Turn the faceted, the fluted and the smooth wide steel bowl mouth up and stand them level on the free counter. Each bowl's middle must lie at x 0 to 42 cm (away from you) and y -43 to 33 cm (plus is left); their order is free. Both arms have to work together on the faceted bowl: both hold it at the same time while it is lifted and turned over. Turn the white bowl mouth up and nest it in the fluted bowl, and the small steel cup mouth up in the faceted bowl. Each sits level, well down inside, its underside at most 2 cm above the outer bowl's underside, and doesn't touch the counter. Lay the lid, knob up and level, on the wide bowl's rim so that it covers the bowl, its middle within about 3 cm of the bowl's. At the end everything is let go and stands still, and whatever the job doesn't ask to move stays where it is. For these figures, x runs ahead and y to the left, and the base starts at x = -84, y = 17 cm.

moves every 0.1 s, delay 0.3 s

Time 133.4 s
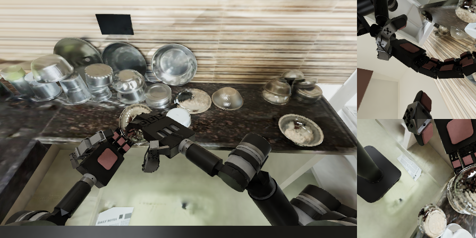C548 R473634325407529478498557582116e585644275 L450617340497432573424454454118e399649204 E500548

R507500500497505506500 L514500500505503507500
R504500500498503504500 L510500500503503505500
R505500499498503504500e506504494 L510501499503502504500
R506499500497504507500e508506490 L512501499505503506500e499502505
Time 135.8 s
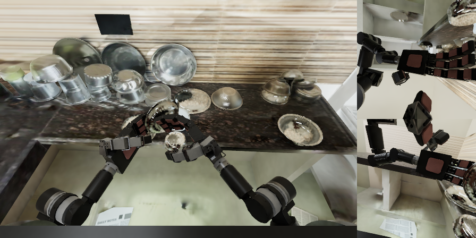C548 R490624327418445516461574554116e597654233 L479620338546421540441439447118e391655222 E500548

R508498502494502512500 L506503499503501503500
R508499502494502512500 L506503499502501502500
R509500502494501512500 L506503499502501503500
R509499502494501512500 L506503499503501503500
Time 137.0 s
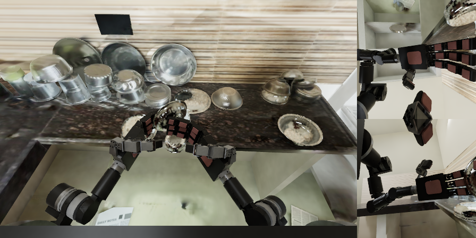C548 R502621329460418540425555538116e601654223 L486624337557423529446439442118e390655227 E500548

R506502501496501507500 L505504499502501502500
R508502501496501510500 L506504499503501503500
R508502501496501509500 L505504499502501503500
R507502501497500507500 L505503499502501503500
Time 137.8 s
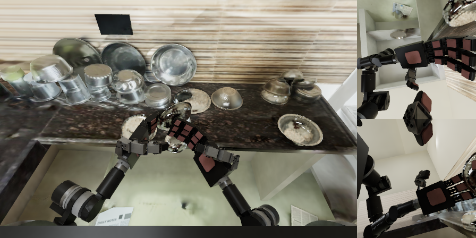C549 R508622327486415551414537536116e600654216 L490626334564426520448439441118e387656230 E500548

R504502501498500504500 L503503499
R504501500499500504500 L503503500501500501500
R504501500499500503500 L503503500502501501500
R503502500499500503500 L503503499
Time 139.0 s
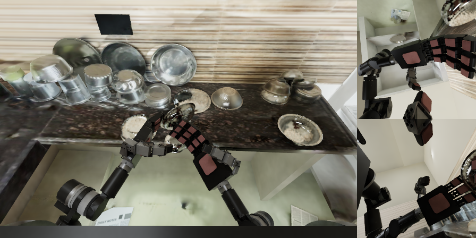C549 R513623328500418557410524536116e602655216 L494628333567428515450440438118e388656231 E500548

R502501500500500502500 L501502499501500501500
R502501500499500503500 L501502499
R502501500 L502503500500501501500
R503501500499501502500 L502503500501501501500
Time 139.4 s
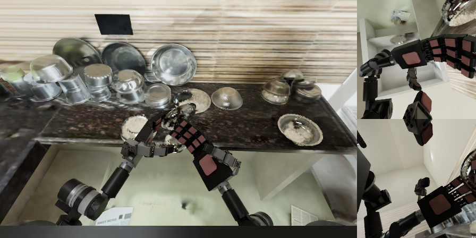C549 R514624328503418558409522536116e603655216 L494628333568428514450440437118e388656232 E500548

L501502500
hold
hold
hold
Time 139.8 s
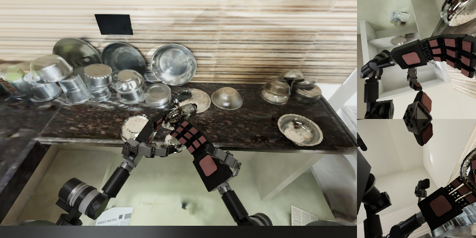C549 R515624328506419558409519536116e603655216 L495629333569429513450441437118e388656233 E500548

hold
R505503500499500505500 L505504499502500503500
R511505500497501509500 L509507498504501505500
R512505500497501510500 L510507498505502504500
R508504500498501507500 L507505499503501503500
R508505500498501505500 L507506500503501503500
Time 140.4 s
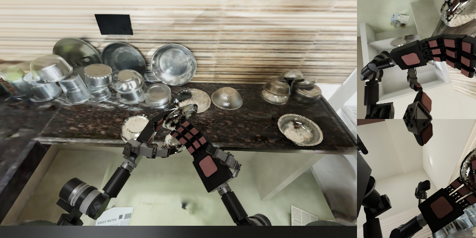C549 R516625328511420560408515536116e604655217 L496630333571430511452441436118e388656233 E500548

R512506499498501508500 L509508499505501504500
R512506499498501509500 L510509499506501505500
R511506500498501508500 L510508499505501505500
R512507499498502507500 L511509498505501505500
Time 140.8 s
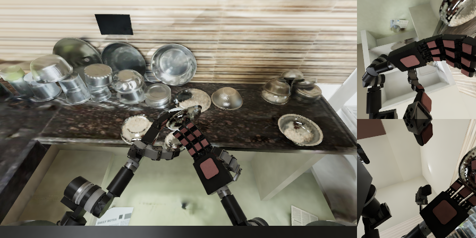C549 R521627328521424562407505537116e605655217 L500632333575434505454442433118e389656235 E500548

R512507498498502507500 L511510498506502505500
R511507498498501507500 L511510499506502505500
R511508499498501507500 L510510499506501505500
R510507499499501505500 L509509499505501505500
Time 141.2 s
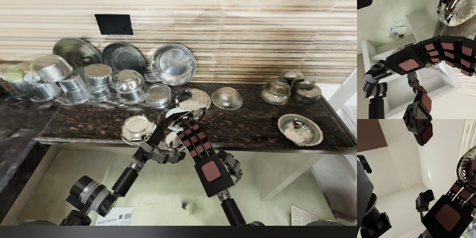C549 R526629327531429564408495539116e606655218 L504636332579439499457445429118e391656237 E500548

R509506498499501505500 L509509499505501505500
R510507498499501505500 L510510499506501505500
R510508498499501505500 L510511498505501505500
R511508498499501505500 L510511498505501505500
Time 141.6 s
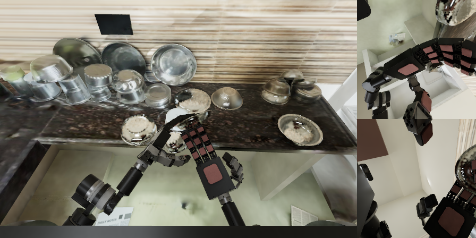C549 R531632327539434565410487541116e608656218 L508640332584446492459448425118e392656239 E500548

R509506498499501504500 L508509499505501504500
R508506498499501504500 L508510499505501504500
R509507498499502505500 L509511499506502505500
R510508498499502504500 L509511499506502505500
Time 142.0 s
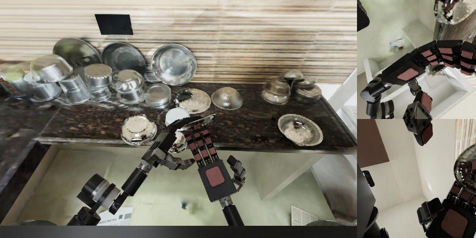C549 R535635326544438565411481542116e609656218 L512644331587453487462452421118e395656240 E500548

R510508498499501504500 L509512499506501505500
R508506498499501503500 L508510499505501504500
R507506498499501503500 L507509499505501504500
R508508497499501504500e503501503 L507511499506501504500
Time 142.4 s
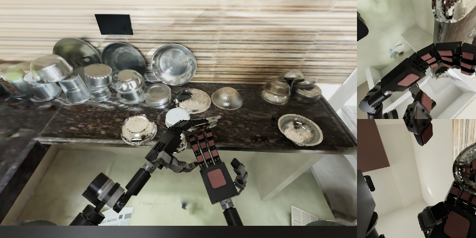C549 R539638325550442565414476544116e609656218 L516648331590461481464456418118e397655242 E500548

R509509497500501504500 L508512499506501504500
R509508497500501504500 L508513500506500505500
R506506498 L506510500504500504500
R506507498499501503500 L506510499504501504500
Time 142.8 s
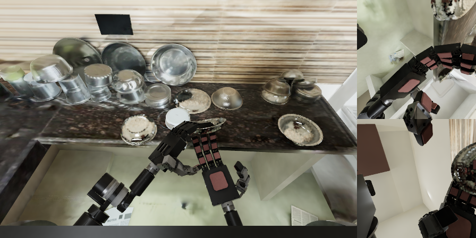C549 R543641324554446565416471546116e610656218 L519653331592468477465462414118e400655242 E500548

R508508497499501504500 L507512499506501505500
R508508497499501503500 L507513500507501505500
R508509497499501503500 L507513500507501505500
R506506497 L505510499504501504500
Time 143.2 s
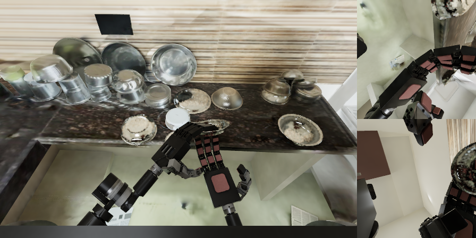C549 R546644323557449564418468547116e610656218 L521657331594476474467467412118e403654243 E500548

R505506497499501502500 L505510499504500504500
R506509497499502503500 L506513500506500505500
R507509497499502504500 L506514500506501505500
R507509496499501504500 L506513500507501505500
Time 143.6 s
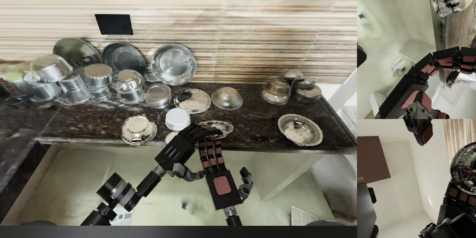C549 R549647322560453564420465549116e611656218 L524661331595485471468472409118e406654244 E500548

R504506497 L504509500504501503500
R504506498499501502500 L503509500504501503500
R506509497499501503500 L503513500507501505500
R506510496499501503500 L504514500507500506500
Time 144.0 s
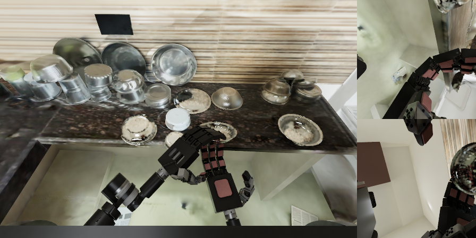C549 R552651320564457564423461551116e610656217 L526666331595494470469479407118e409653245 E500548

R505509496499501503500 L504514500506500506500
R504510497499501503500 L504514500506501505500
R504511497499501503500 L503515501506501504500
R503511497499501503500 L502515501505501504500
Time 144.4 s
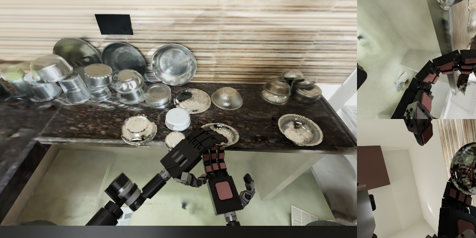C549 R554655319566461564425459553116e609656217 L528671331595504469470486406118e410652246 E500548

R503511497499501503500 L502515500505500504500
R503511497499501503500 L502515500506500504500
R502506498 L502510500503501503500
R500506499 L501509500
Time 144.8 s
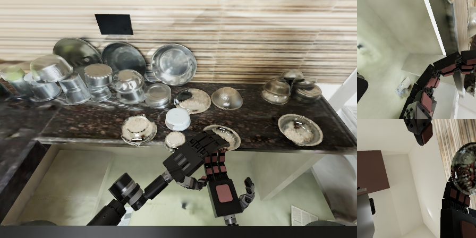C549 R556659318569465563428456554116e607656217 L529677332594513469470493405118e412651249 E500548

R500510499499500500500 L500513499
R499510499499500498500 L500510499
R499508499500501496500 L500505500
R499508499501501496500 L500503500
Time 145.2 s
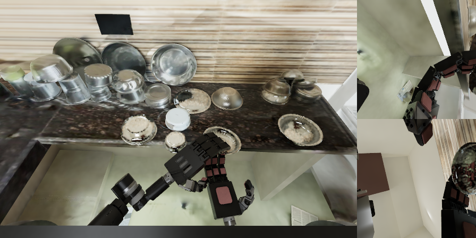C549 R557663317570467563430455555116e606656218 L529682332594518469469496405118e414651250 E500548

R499508499501500496500 L500503499
R498507499500500496500 L500503499
R499506499500500497500 L500503500
R500503499 L499498501498500502500
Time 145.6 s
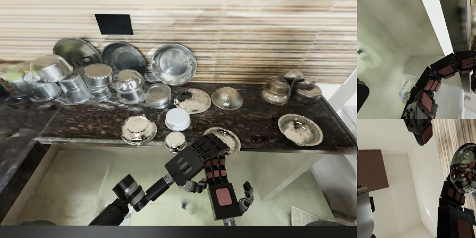C549 R557667317569463562428459556116e604656219 L529683332593517469469496405118e415650251 E500548

L498494502497500504500
L497493504497499505500
L498493506497498505500
R501500499 L500492507497496506500
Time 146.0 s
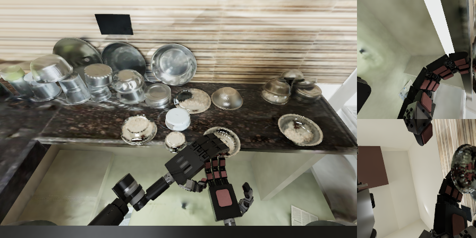C549 R556669317568461563426462556116e604656220 L529683332593519469470493405117e414650251 E500548

R502500499 L501492509496493507500e493502504
R502500500 L502491509496492507500e494501507
R502500500 L502494505497496504500
R502501500 L501496507498497502500
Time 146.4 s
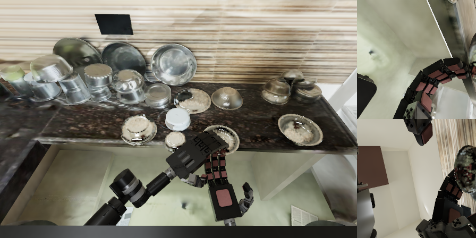C548 R557668321566461564425461554116e607656225 L529679339593525474478485404118e413652252 E500548

R503501499 L501497512498495502500
R504500499 L502497513499495502500
R503500500 L501498508499497501500
R504501499 L501499508499498501500
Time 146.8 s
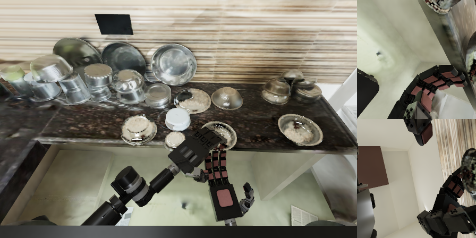C548 R558668321566461564425461554116e608656224 L530677343594529481487479403118e412651255 E500548

R505501498 L500500512500498501500
R506501498 L500500514500497500500
R507501498 L500500514
R508501498 L500500513499498500500
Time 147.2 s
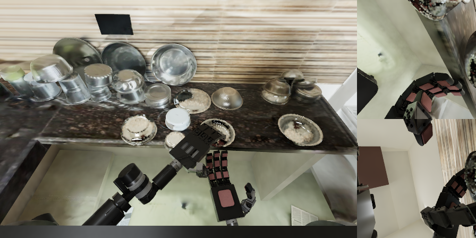C548 R560668320566461564425461554116e609656224 L530676347594531485492478403118e415650256 E500548

R508501497 L499500514
R504501498 L500500508500499500500
R506501497 L499500509500498501500
R510501495 L499500512499498501500
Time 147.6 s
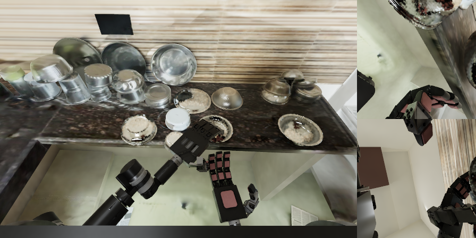C548 R563669319566461564425461554116e612656223 L530676353594531488495477403118e419648258 E500548

R511502495 L499500514500498500500
R508501496 L499500510
R508499494 L499499503499498500500
R510498492 L498497500499498501500
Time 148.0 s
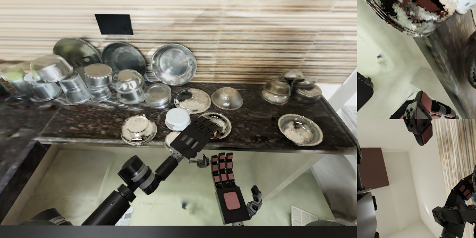C548 R566669318566461564425461554116e614656222 L530675358594531490498477403118e421647260 E500548

R509498492 L499496499499499501500
R507494492 L499494499
R506491492 L499491498499499501500
R506491492 L499490498
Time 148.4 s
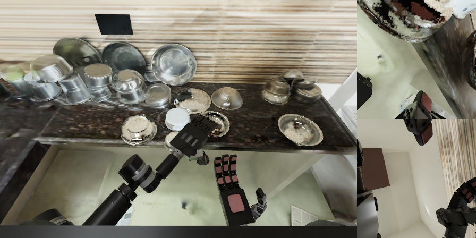C548 R569669315566461564425461554116e618655219 L529674359595532493500476403118e421647260 E500548

R506491491 L499489498
R506491491 L498490498500499501500
R506491492 L498490499
R504493494 L500492499499500501500
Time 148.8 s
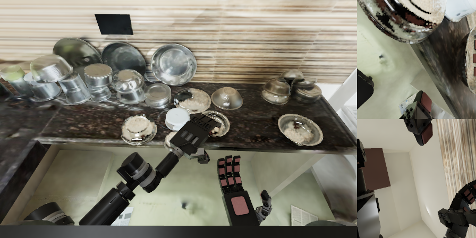C548 R572665312566461564425461554116e622654215 L529670359594532493502475403117e418647263 E500548

R503492493500500500492 L499493498
R503490492500500500492 L499490497e495500505
R504490492 L499489497500499500500
R504489492 L499489496499499500500
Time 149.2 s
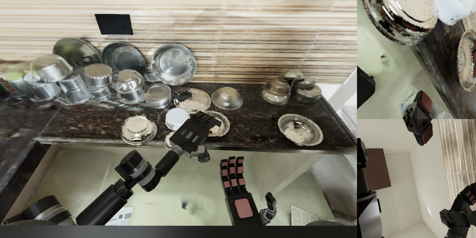C548 R574661309566461564425461554112e626652211 L528666358594533494503473404117e414647267 E500548

R503491493 L499491496e493498510
R502496496 L500496499
hold
hold
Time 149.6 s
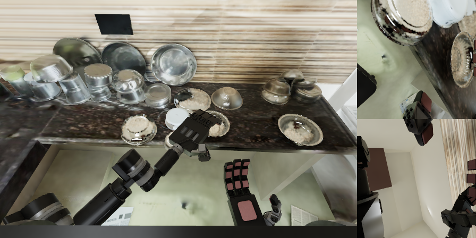C548 R575656305566461564425461554108e628651208 L528662356594534494504472404117e413647269 E500548

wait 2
L499498502e497499506
L495493508e494496512
L490485516499499500500e491494519
L486477523e488490527
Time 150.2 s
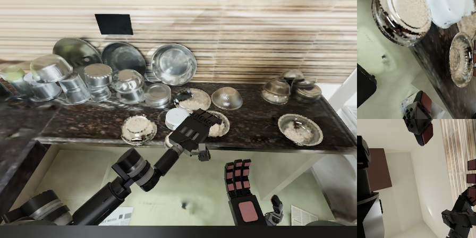C548 R575656305566461564425461554108e629650207 L528661356594534494504473404117e411647271 E500548

L483470527499498499500e483486534
L480465529e480481540
L478459529499499500500e477475544
L475455526498500501500e475469546
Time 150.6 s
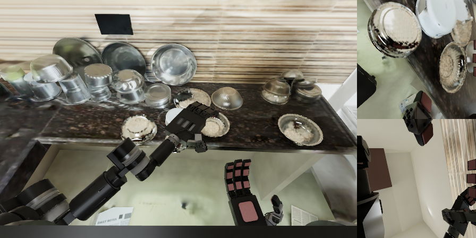C548 R575656305566461564425461554108e629650207 L523654363594533495505471404117e407643280 E500548

L474452522498501502500e473464546
L473450517497501503500e473459544
L473450511497502504500e473454542
L472451504497503505500e471451538
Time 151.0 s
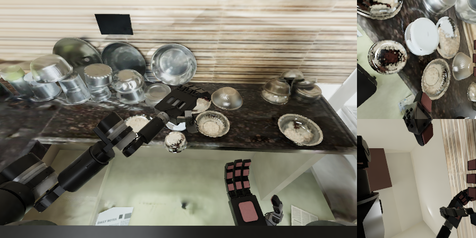C548 R575656305566461564425461554108e629650207 L513636374594534494506468406117e397632298 E500548

L470454499497503507500e472449533
L470457493498503507500e473448527
L470461489498503508500e474449522
L470466486498503509500e476452516
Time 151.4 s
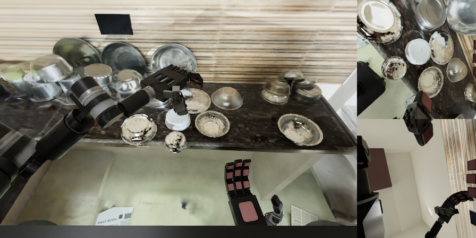C548 R575656305566461564425461554108e629650207 L502616377591540489505462408118e385612315 E500548

L473470485498503508500e479457511
L475476485498503507500e481463507
L478481487498502506500e484470504
L484487490499501505500e489478502
